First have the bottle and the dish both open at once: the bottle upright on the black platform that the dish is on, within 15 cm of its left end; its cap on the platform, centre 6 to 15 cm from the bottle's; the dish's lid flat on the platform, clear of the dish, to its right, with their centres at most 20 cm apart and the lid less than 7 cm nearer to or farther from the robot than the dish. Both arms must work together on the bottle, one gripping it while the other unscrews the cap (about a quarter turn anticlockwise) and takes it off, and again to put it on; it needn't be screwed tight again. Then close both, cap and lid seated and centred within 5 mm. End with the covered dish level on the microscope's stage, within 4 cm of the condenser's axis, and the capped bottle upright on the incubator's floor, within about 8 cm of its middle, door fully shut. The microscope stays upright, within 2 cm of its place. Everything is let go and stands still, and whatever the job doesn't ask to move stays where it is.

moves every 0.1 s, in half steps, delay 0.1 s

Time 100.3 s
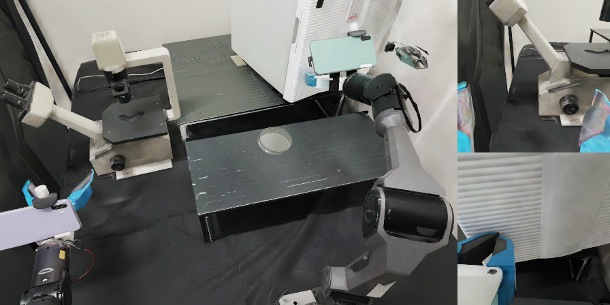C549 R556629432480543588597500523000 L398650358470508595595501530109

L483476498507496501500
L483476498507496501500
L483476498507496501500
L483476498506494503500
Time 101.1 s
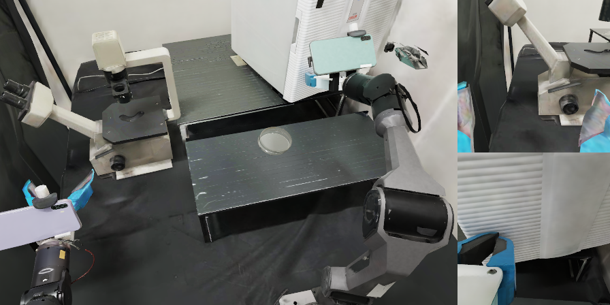C549 R556629432480543588597499523000 L398650358470508595595501530109

L482476496507496501500
L483474498509494503500
L483474498507494504500
L482474496507494504500
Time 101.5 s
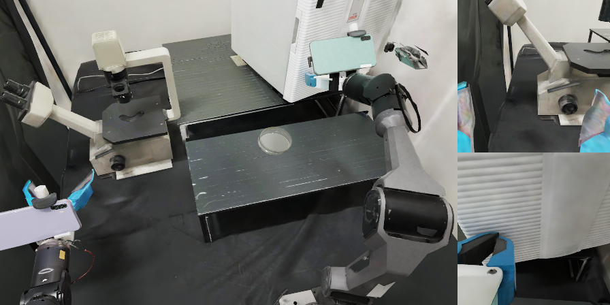C549 R556628432480543588597499523000 L398650358470508595595500530109

L482476496507496501500
L483476498507496501500
L483476498507496501500
L483476498507496501500
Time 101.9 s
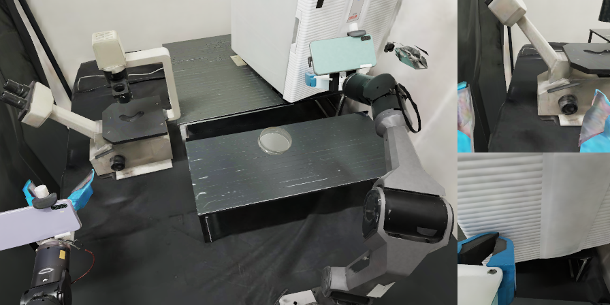C549 R556628432480543588597499523000 L398650358470508595595500530109

L482476496506494503500
R488508475500502500540 L482476496507494504500
R478516448500506500540 L480476498507494504500
R463518446499502501540 L482476496507496501500
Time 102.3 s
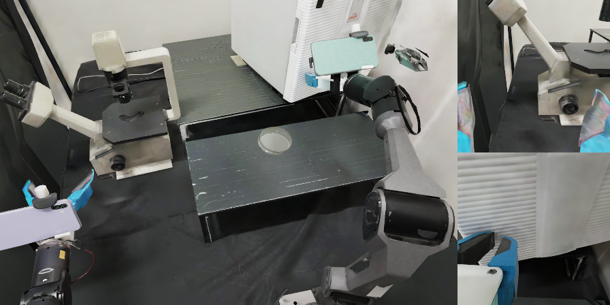C549 R558629431483542589598499519024 L398650358470508595595500530109

R456520433496498502540 L483476498507496501500
R469516429499500499540 L483476498507496501500
R477518420500502497540 L483476498507496504500
R478518418500502497535 L483476498507494504500
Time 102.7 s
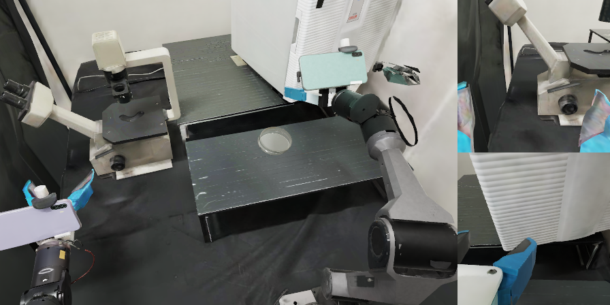C549 R549632420482543588598502520088 L398650358470508595595500530109

R480520417500500497519 L483474498509494503500
R480522420500500497506 L482476496506496503500
R481530421500498497500 L482478496507496501500
R483536425498496496500 L482478496507496501500
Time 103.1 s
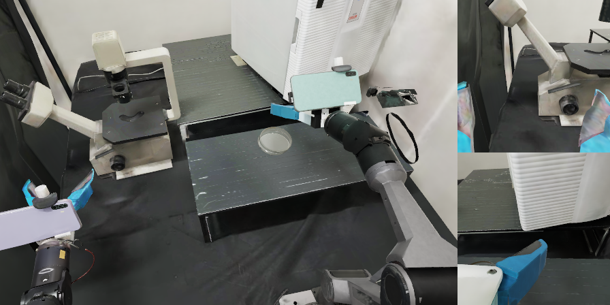C549 R543636407480543588598502521115 L398650358470508595595500530109

R483540428498494496500 L483476498507494501500
R484542435498494496500 L483476498506494503500
R489538445498496496500 L482476496507496504500
R495534456498496496500 L482478496506496503500
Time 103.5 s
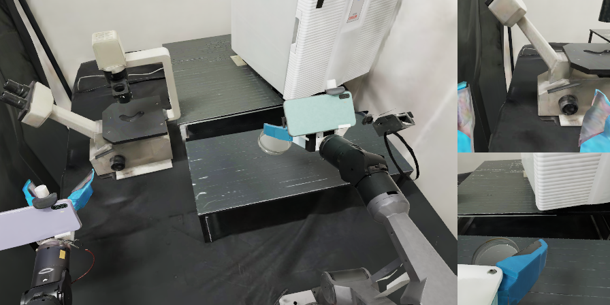C549 R538643395477544587597503525116 L398650358470508595595500530109

R501528465 L482476496507494501500
R502522472500498494500 L483476498507496501500
R502516477 L482476496506496503500
R505510486 L482476496507496501500
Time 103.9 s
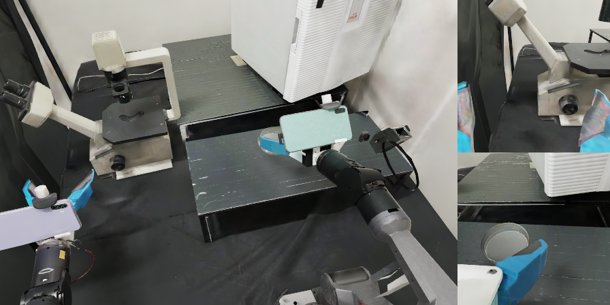C549 R536648389475545586596503527116 L398650358470508595595500530109

R508508488 L483476498507494501500
R511510488500500494500 L483476498507494501500
R510510487 L480476498507494504500
R508512486 L480476498506494503500
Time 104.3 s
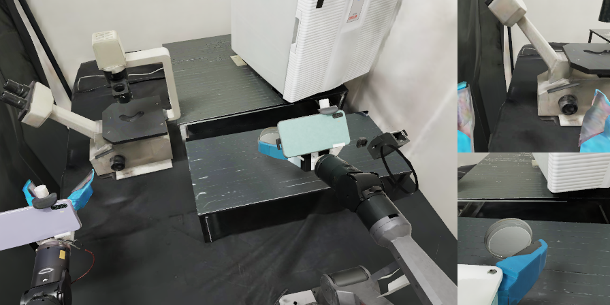C549 R535650388475545586596502528116 L398650358470508595595500530109

R507514484498498496500 L482476496506496503500
R508510488 L482478496506496503500
R510506493 L482476496507494501500
R513504495 L483476498507496501500
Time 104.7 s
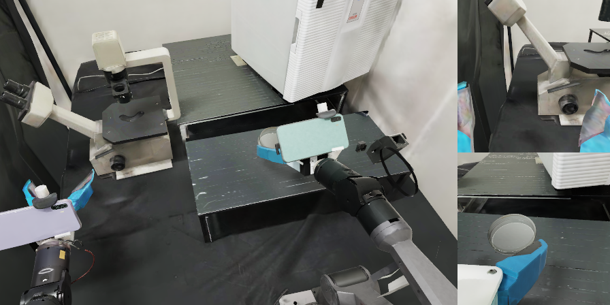C549 R534651386473546585596502529116 L398650358470508595595500530109

R514504497 L480476498506494503500
R514504497 L482476496507494501500
R514504497 L480476498507494501500
R511504497 L482476496507496501500
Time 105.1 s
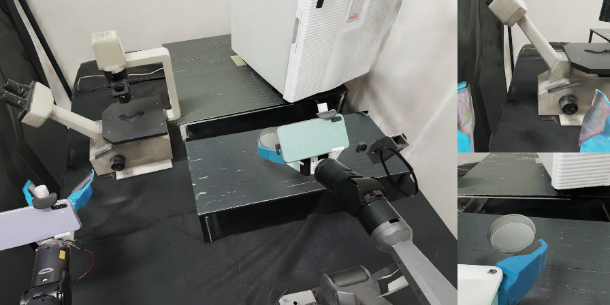C549 R534651386473545585596501529116 L398650358470508595595500530109

R507506496 L483476498507496504500
R504506496 L482476496507496501500
R504506496 L483476498507496501500
R504506496 L483476498509494503500
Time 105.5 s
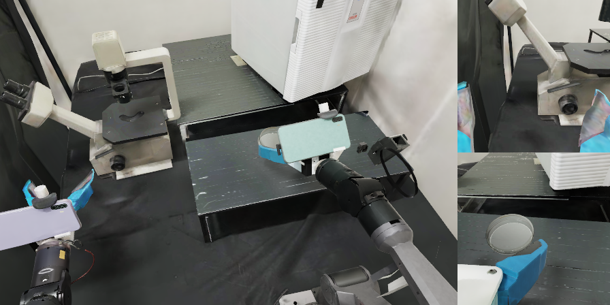C549 R535651386474545585596501529116 L398650358470508595595500530109

R504506496 L483474498507494504500
R504506496 L482476496507494504500
R503506497 L482478496507496501500
R503504497 L483478498507496501500
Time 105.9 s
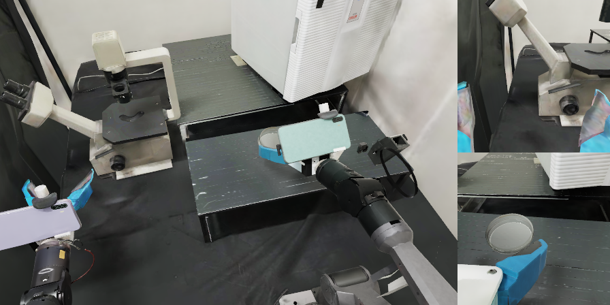C549 R535651386474545585596500529116 L398650358470508595595501530109

L483478498507496501500
L483478498506496503500
L483478498506496503500
L482478496507494501500
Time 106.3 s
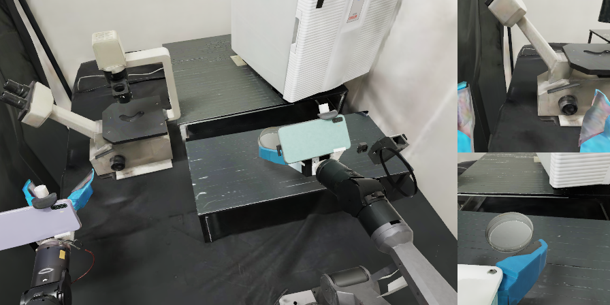C549 R535651385474546585596500529116 L398650358470508595595500530109

L482478496507494501500
L480478498506494503500
L482478496506496503500
L483478498506496503500
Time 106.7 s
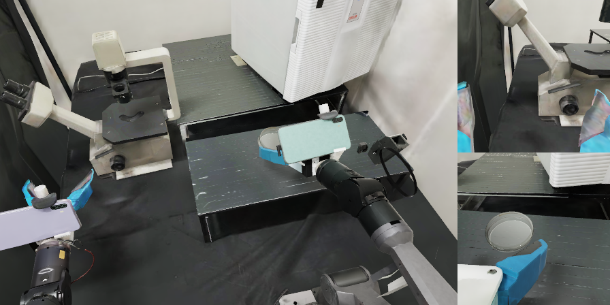C549 R536651385474546585596500529116 L398650358470508595595500530109

L482478496507496501500
L483478498507496501500
L483476498507494501500
L483476498506494503500
